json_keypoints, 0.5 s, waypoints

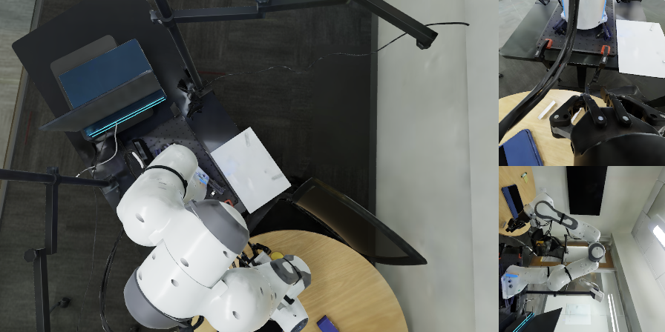R 312 62 53, -65 -9 -76, -13 99 -1, 33. Camera 162 189 1067, -10 6 -99, 57 82 -1
{"arm": {"points": [389.7, 73.8, 143.5, 315.7, 36.3, 53.0, 308.6, 88.5, 52.5]}}

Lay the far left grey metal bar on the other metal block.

{"arm": {"points": [250.6, 236.6, 158.1, 233.1, 162.5, 61.6, 188.9, 191.5, 61.9]}}
